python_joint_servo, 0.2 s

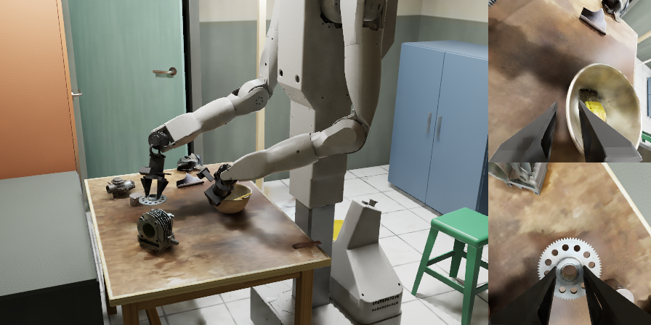R joints -14 -9 11 60 37 -30 52, 611 -179 86, 25 30 -92, 77 -64 0, 42. L joints 5 13 -39 -71 -4 28 46, 398 -84 67, -2 -69 -72, -88 -34 34, 36. Torso joints -107. Base. Camera 1048 1622 883, -39 -86 -34, -91 41 0
right.servo_j([-0.253, -0.166, 0.192, 1.051, 0.649, -0.530, 0.905])
right.gripper.move(0.042)
left.servo_j([0.086, 0.224, -0.683, -1.248, -0.073, 0.495, 0.804])
left.gripper.move(0.036)
torso.move(-0.107)
base.move(0.000, 0.000, 0.000)

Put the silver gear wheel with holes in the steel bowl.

right.gripper.move(0.000)
left.servo_j([0.085, 0.240, -0.680, -1.289, -0.070, 0.509, 0.814])
left.gripper.move(0.038)
base.move(0.000, 0.000, 0.001)
